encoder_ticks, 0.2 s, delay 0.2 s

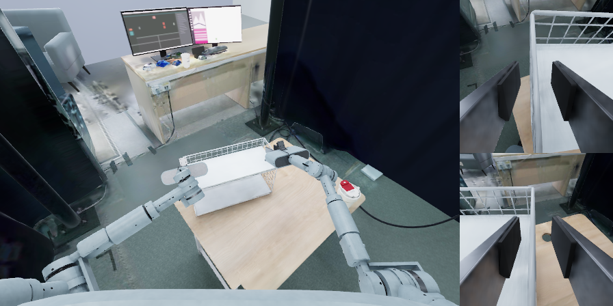R joints 129 -90 -91 -50 32 33 -37, 755 -196 243, 82 30 -49, 34 -94 0, 35. L joints -110 -94 143 -83 25 80 -73, 620 175 238, 67 14 -73, 28 -96 7, 36. Base. Camera 24 1 946, 71 0 -71, 0 -100 1
3513,1022,1011,1483,2413,2424,1632,35,795,981,3679,1104,2335,2958,1217,36,0,0,2048

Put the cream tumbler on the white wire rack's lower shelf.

3465,1028,1033,1309,2359,2550,1693,88,793,972,3694,1014,2335,3056,1246,62,0,0,2049
